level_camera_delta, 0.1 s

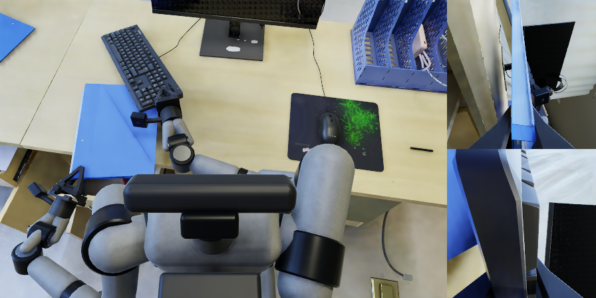R -174 776 592, -30 19 94, -2 -98 19, 23. L -395 826 356, 32 -14 94, 0 -99 -15, 14. Camera 859, 1 89 46, 100 -1 0

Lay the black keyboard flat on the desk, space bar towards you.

R503472494509500496477 L502491504504501499486
